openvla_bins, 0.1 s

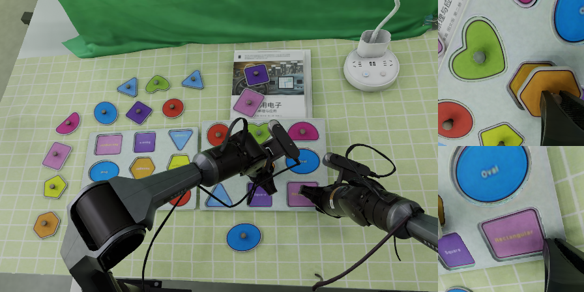R 236 127 812, -4 16 99, 93 36 -3, 5. L 95 50 830, 22 17 96, 48 84 -26, 12. Camera 837, -12 -41 -90

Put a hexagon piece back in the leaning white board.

128 128 128 128 128 128 11 127 128 128 127 128 127 19
